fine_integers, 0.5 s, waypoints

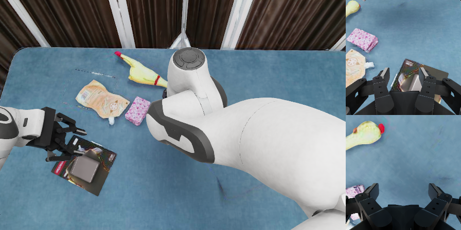R 535 -23 90, -2 3 -100, -73 -68 -1, 85. L 419 271 138, 3 -59 -81, -100 -4 0, 52. Camera 232 -8 874, 36 1 -93, 4 -100 1
53493,-2336,9036,-28610,12455,468,8492,41894,27138,13807,19062,-18280,6241,5154

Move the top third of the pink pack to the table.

55814,4305,8060,-29969,9463,39,8494,42409,27189,13318,18884,-18222,6327,5154
